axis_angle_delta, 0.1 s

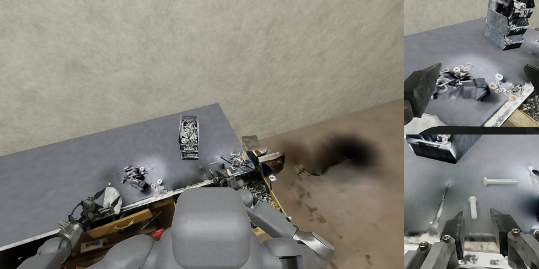R 503 -35 26, 73 43 -53, 51 -86 0, 31. L 295 453 213, 89 -38 -25, -39 -92 4, 88. Camera -95 11 1166, 62 2 -79, 2 -100 -1

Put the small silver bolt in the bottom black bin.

right position: 0.7 0.7 -1.5; rotation: 0.90 0.38 -0.23 0.5; gripper: 2.9
left position: 0.0 0.0 0.0; rotation: 0.08 -1.00 0.04 0.1; gripper: 8.8
